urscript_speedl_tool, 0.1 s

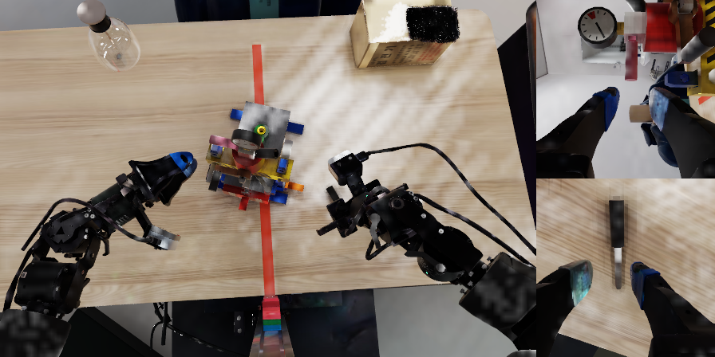R 152 690 104, -10 97 21, 89 -1 46, 30. L -111 542 150, 83 -1 55, 1 100 2, 26. Camera 750, 1 98 22, 100 -1 0

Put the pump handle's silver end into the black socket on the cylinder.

speedl(in_tool([0.023, -0.003, 0.004, 0.00, -0.44, 0.08]), a=5) # right
rq_move(173) # right
speedl(in_tool([0.000, 0.000, 0.000, 0.00, 0.00, 0.00]), a=5) # left
rq_move(182) # left
